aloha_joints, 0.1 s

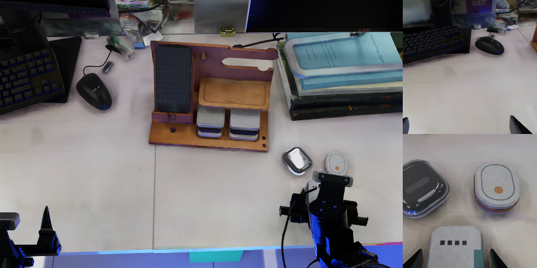R joints 19 73 12 24 22 16, 299 -277 14, 80 -14 -58, -17 -99 0, 58. L joints 1 4 4 -12 0 2, 239 305 123, 97 1 -25, -1 -100 -5, 88. Camera -14 -13 854, 49 -2 -87, -3 -100 1
[0.014, 0.064, 0.062, -0.214, 0.001, 0.041, 1.00, 0.332, 1.270, 0.208, 0.417, 0.388, 0.287, 0.66]

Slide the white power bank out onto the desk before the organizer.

[0.014, 0.064, 0.062, -0.214, 0.001, 0.041, 1.00, 0.337, 1.190, 0.228, 0.317, 0.396, 0.300, 0.68]
